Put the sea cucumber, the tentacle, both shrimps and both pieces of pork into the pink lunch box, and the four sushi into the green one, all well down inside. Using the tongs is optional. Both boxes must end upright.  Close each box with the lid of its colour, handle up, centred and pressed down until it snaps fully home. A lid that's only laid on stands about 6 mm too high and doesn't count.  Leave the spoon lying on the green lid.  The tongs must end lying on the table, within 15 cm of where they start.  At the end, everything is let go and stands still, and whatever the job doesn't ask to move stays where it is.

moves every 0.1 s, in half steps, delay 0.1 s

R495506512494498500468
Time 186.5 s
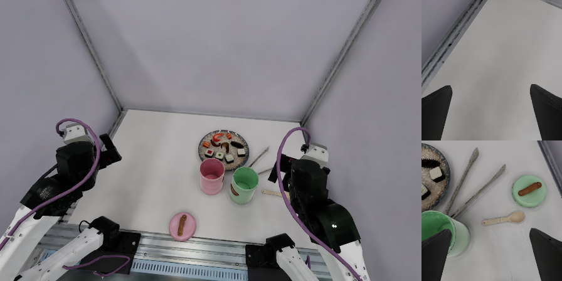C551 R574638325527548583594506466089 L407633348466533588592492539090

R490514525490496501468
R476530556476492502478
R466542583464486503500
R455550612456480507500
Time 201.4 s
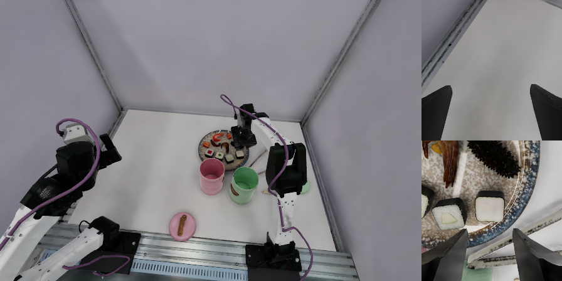C551 R547688388492594533598503518051 L407633348466533588592492539090

R491484539512498505500
R491484537512498505500
R491484537512498505500
R491486533512498505500
R492488527510498505500
R492488527510498505500
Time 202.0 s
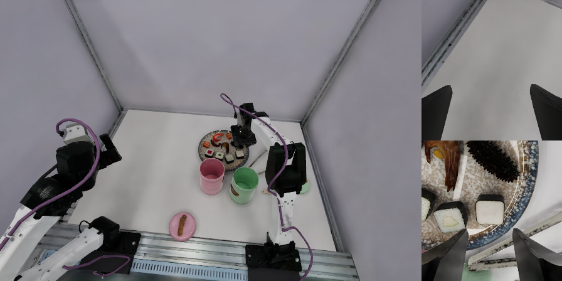C551 R546687390491594534598503518051 L407633348466533588592492539090

R494490527510498505500
R494490525510498503500
R494490525508498503500
R494490523508498503500
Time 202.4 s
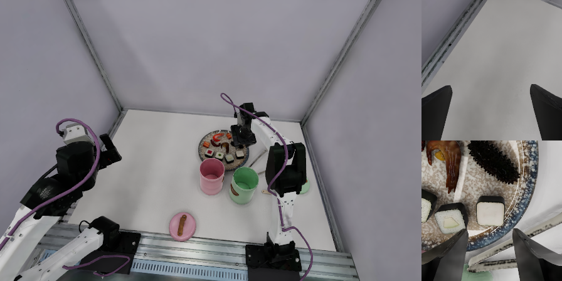C551 R546687390491593534598503518051 L407633348466533588592492539090

R494490523508498503500
R494490523508498503500
R494490523508498503500
R494490523508498503500
R496490522508498503500
R495492518506498504500
R499496510
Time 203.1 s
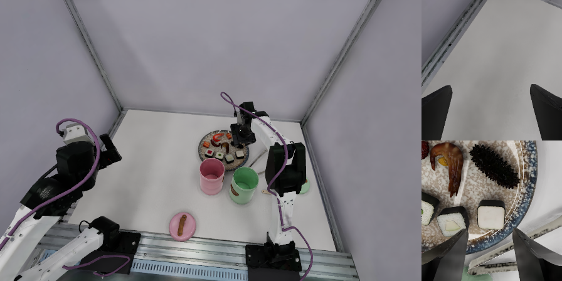C551 R546686392490593537598504519051 L407633348466533588592492539090

R498498506
R500500504
hold
R500514506502504500500
R499528508502508500500
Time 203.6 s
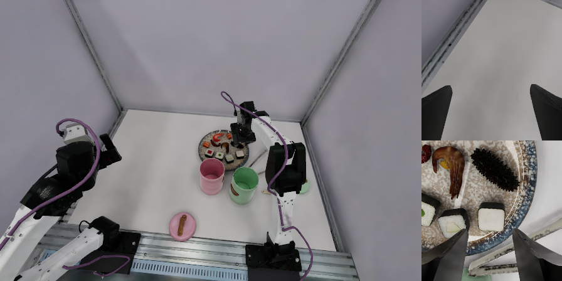C551 R545686393489592537598504519051 L407633348466533588592492539090

R499550508500508500500
R500570502498510500500
R500574496496508500500
R500566496496508500500
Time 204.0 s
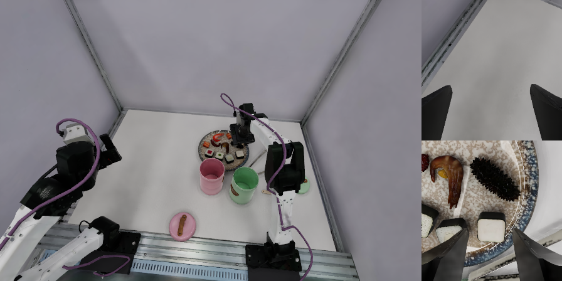C551 R545691394489592539598504518051 L407633348466533588592492539090

R500538500500508500500
R500520500500508500500
R502514496500506500500
R501514492498506500500
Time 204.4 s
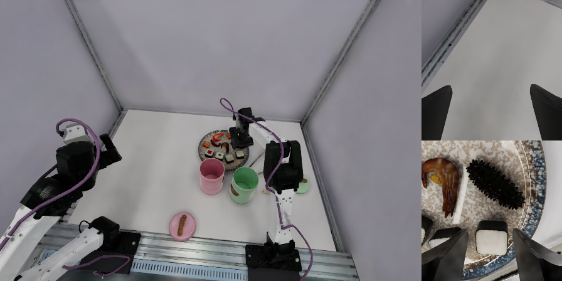C551 R545696395489591539598505518051 L407633348466533588592492539090

R503514490498506500500
R503514488496506498500
R503514488496506498500
R503512488496506498500
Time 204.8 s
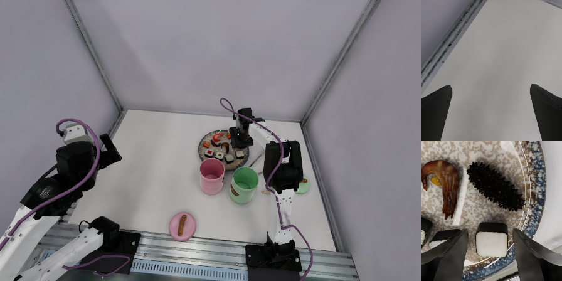C551 R545696395489591539598505518051 L407633348466533588592492539090

R503512488496506498500
R503512488496506498500
R503512488496506498500
R503512490496506498500
R503508492
R504502496
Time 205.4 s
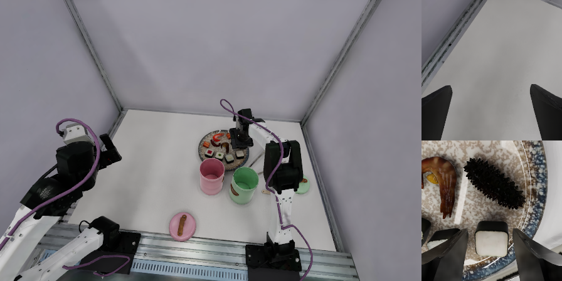C551 R545697394489592538599505516051 L407633348466533588592492539090

R502502496
R502502498
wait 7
R502504496
R502506494
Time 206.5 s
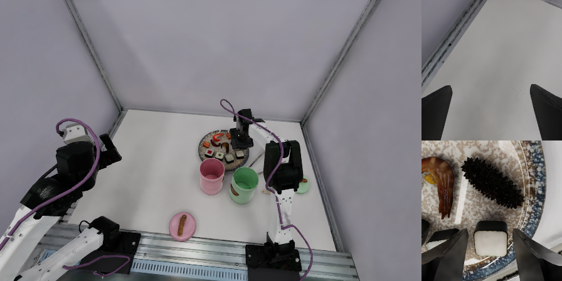C551 R545698394490592538599504515051 L407633348466533588592492539090

R501508492
R502506494
R500502498
R500498500
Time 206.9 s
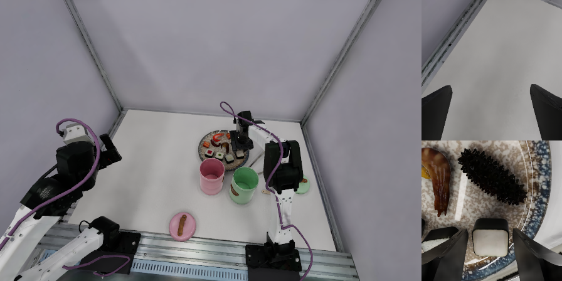C551 R546700392491593536599504515051 L407633348466533588592492539090

R498494504506500502500
R498488506506500502500
R499484508506500502500
R499482508506500502500
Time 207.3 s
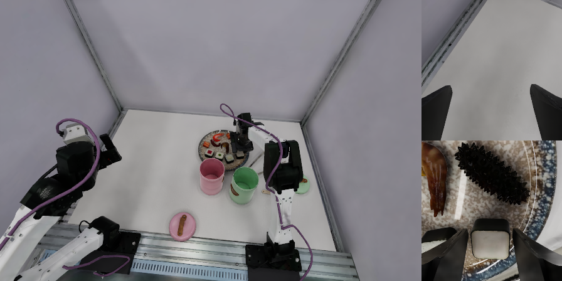C551 R546702391491593535599504514051 L407633348466533588592492539090

R499482508506500502500
R499482508506500502500
R499482508506500502500
R499482508506500502500
R498482506506500502500
R498484504
R498484504
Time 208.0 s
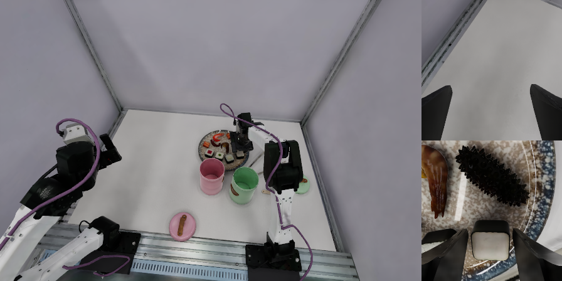C551 R546702392491593536599504514051 L407633348466533588592492539090

R498484502
R498484502
R498484502
R498484502
R500484502
R500486502
R500490502
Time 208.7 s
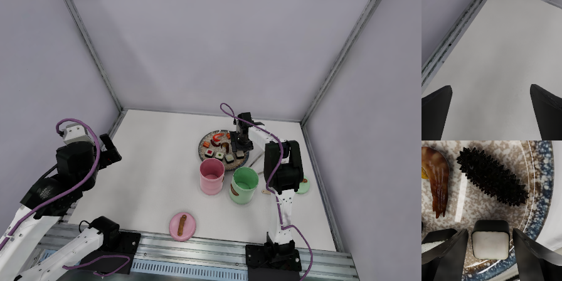C551 R546701392490592537599504514051 L407633348466533588592492539090

R500496500
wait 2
R500504494496498500500
R501514486490498499500
R502520480488498497500
R503520482488498497500
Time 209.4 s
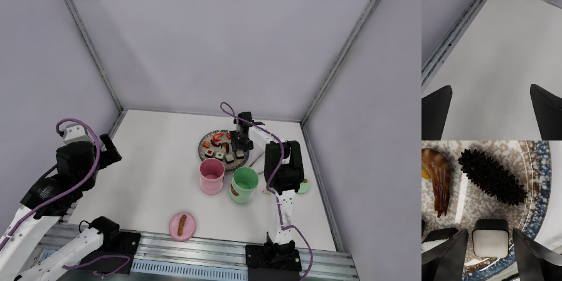C551 R546700392490592538599504514051 L407633348466533588592492539090

R503518484488498499500
R503518488490498499500
R501516488492498499500
R499516490492498499500
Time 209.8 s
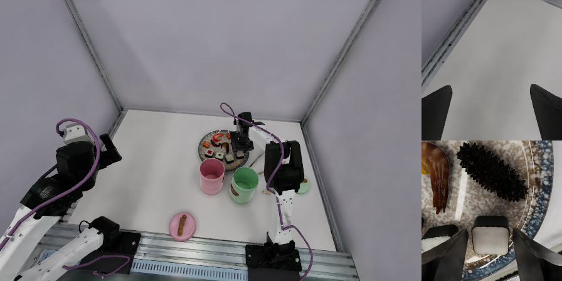C551 R546700391491593536599504514051 L407633348466533588592492539090

R499516490492498499500
R501516492492498499500
R501516492492498499500
R501516492492498499500
R501516492492498499500
R501516492492498499500
R499516492494498498500
R500514496
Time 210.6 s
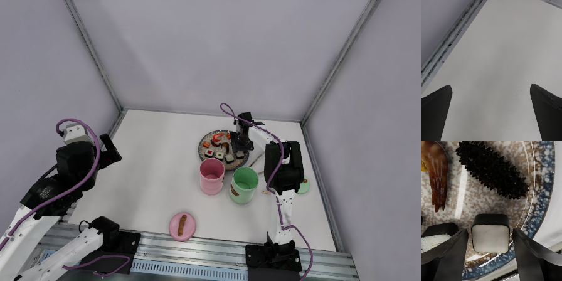C551 R546701390491593535599504514051 L407633348466533588592492539090

R498510500
R500508502
R500506502
R500506502
R500506502
R498506502
R498506502
R498506502
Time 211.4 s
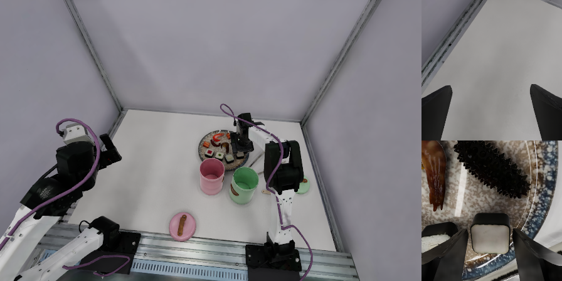C551 R546702389491594534599504514051 L407633348466533588592492539090

R500504502
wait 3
R498502502
R498502502500500500460
R500502504500500500460
